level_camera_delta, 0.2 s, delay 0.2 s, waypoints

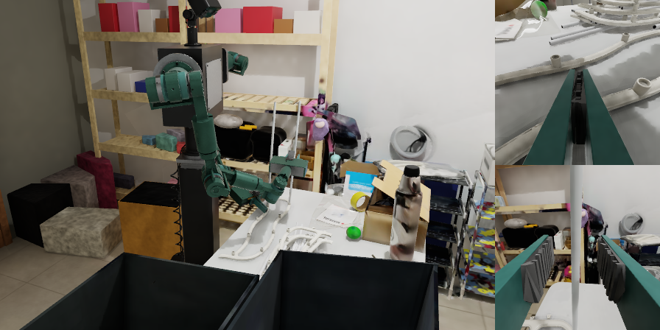R 204 557 1634, 27 -2 96, 96 6 -27, 38. L 76 786 1574, 61 35 -71, -76 0 -65, 0. Base. Head -15 58. Camera 821, 0 34 94, 100 0 0

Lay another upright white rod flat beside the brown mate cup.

R507495530503500500501 L497504502503499504500 B500500500 E503499
